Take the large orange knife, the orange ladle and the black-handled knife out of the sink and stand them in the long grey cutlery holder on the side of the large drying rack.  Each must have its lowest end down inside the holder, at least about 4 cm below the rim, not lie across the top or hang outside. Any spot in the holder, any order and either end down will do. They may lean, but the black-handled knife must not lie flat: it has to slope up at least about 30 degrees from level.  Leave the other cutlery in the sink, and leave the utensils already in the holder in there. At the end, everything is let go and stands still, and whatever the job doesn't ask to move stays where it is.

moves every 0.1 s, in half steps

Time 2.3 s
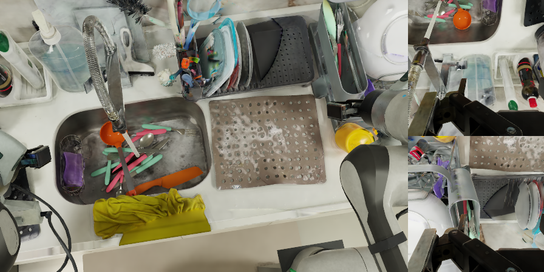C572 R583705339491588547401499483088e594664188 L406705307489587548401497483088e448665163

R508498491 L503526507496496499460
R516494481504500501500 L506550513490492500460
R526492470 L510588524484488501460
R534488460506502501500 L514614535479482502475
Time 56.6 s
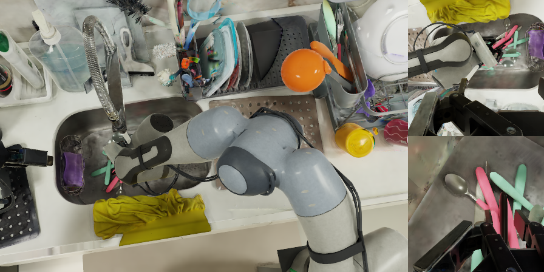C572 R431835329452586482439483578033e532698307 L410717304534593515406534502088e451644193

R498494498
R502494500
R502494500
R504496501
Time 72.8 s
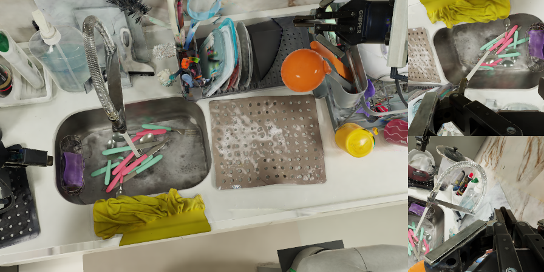C572 R546662361404522517503448585009e592640231 L410717304534593515406534502088e451644193

R583494544479512523491
R596496541475514526491
R601498538472514529491
R583504536475512524491
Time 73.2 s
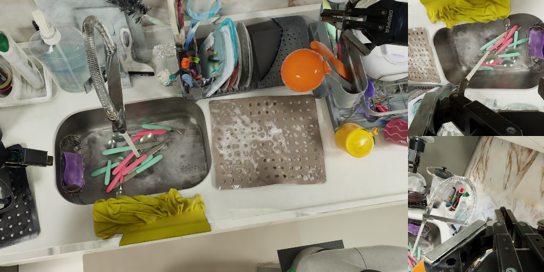C572 R557658362402509519513455588009e594639233 L410717304534593515406534502088e451644193

R586510531472514527491
R587514525468514530491
R590522519465514534491
R595532514465514536491
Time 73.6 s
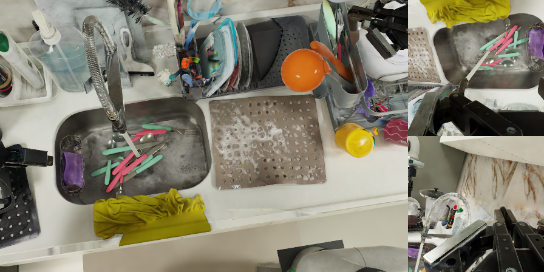C572 R570655361403492524525469592009e595639234 L410717304534593515406534502088e451644193

R577564515470512527491
R556592515474510519491
R533584521480508508491
R516596523486504499491
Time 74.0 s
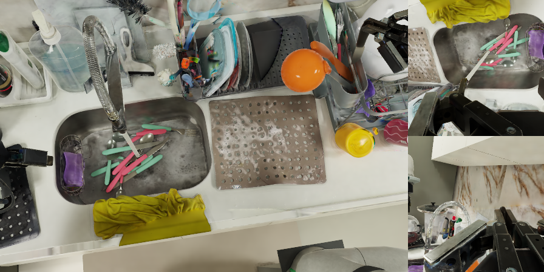C572 R577662359406483528531480593009e596639236 L410717304534593515406534502088e451644193

R507604526492504490491
R507590526492502488491
R514600523493502484491
R519608520494502480491
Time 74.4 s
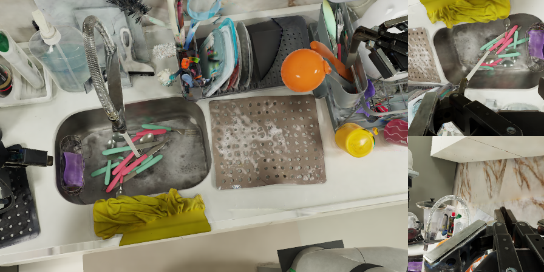C572 R576670360406483528531479593009e596639239 L410717304534593515406534502088e451644193

R518618514494500477491
R516622511494500477491
R512618510495498475491
R508614510495498473491
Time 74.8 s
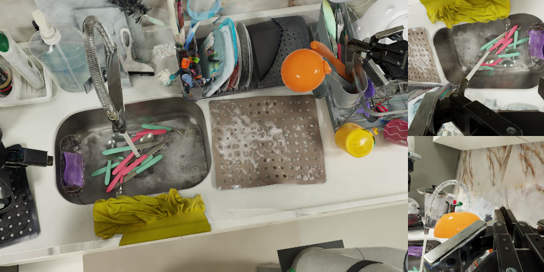C572 R576682360404489528529475592009e596639243 L410717304534593515406534502088e451644193

R510592510492498476491
R510586510492500476491
R510586512492500476491
R510582512492500476491
